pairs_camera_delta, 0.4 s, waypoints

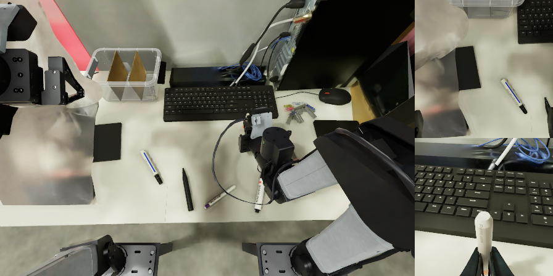R 126 -45 602, -20 -65 73, 98 -19 10, 8. L -271 -79 319, -1 -2 100, 100 -2 1, 98. Camera 572, 0 -47 -88

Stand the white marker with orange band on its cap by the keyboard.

R: position x=+0 y=-2 z=+6 rotation rx=-0.6 ry=+0.4 rz=+0.8 grip=-7 | L: position x=+0 y=+0 z=+0
